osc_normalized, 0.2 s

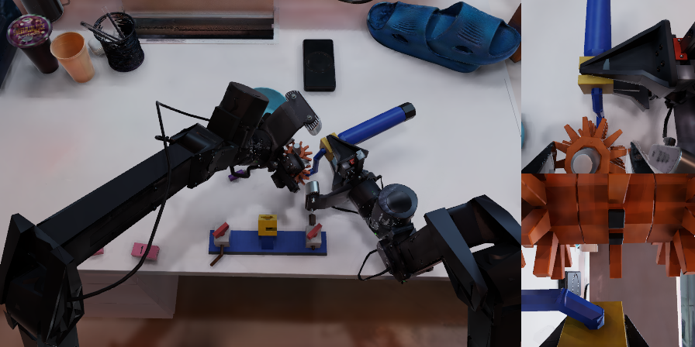R 465 -91 92, 85 53 -1, 1 1 100, 34. L 421 -24 141, 37 -61 -70, -85 -53 2, 45. Camera 17 -3 843, 46 5 -89, 5 -100 -3

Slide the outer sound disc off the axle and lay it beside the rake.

[0.000, 0.000, 0.000, 0.000, 0.000, 0.000, 0.47, 0.001, -0.001, -0.006, 0.000, 0.000, 0.000, 0.05]
